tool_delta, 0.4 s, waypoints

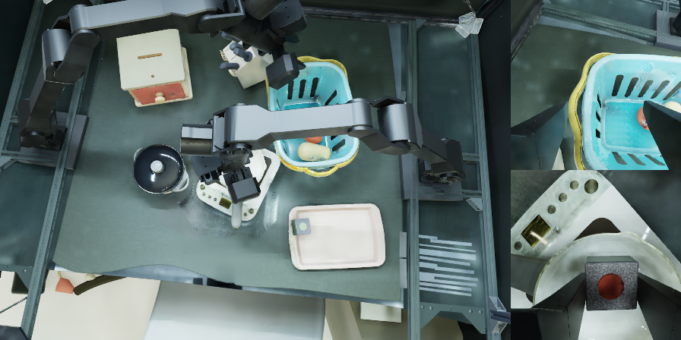R -54 788 194, -14 99 -4, -34 -1 94, 32. L 89 654 406, 70 71 7, 17 -7 -98, 60. Camera 859, 0 97 23, 100 0 0

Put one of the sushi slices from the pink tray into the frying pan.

R499500509500500500519 L500500500500500500501
